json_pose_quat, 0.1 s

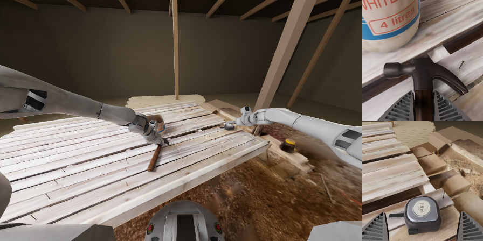R 650 -443 215, 81 -3 -59, -3 -100 0, 106. L 472 180 139, 52 -12 -85, -15 -99 5, 29. Base. Camera -115 24 663, 88 0 -48, -1 -100 0
{"right": {"position": [0.650, -0.443, 0.215], "rotation": [0.008, 0.892, -0.014, 0.452], "gripper": 0.106}, "left": {"position": [0.472, 0.180, 0.139], "rotation": [0.046, 0.959, -0.064, 0.273], "gripper": 0.029}, "base": [0.000, 0.000, 0.000]}

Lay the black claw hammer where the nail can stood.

{"right": {"gripper": 0.108}, "left": {"rotation": [0.046, 0.959, -0.063, 0.274], "gripper": 0.056}}
